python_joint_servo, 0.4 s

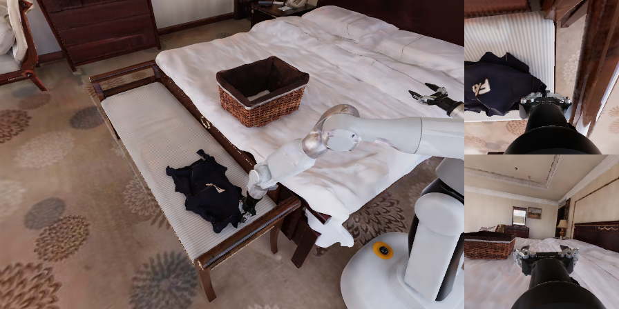R joints -104 79 45 128 11 4 3, 416 -338 277, 99 -11 3, -11 -99 10, 101. L joints 166 53 -46 -47 -43 3 26, 447 603 -119, 1 35 -94, -100 3 -1, 9. Camera 11 915 884, 58 -36 -73, -53 -85 0
right.servo_j([-1.814, 1.376, 0.782, 2.240, 0.196, 0.062, 0.056])
right.gripper.move(0.101)
left.servo_j([2.890, 0.934, -0.799, -0.828, -0.743, 0.050, 0.457])
left.gripper.move(0.009)

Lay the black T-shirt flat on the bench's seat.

left.servo_j([2.904, 0.959, -0.753, -0.807, -0.796, 0.027, 0.444])
left.gripper.move(0.000)
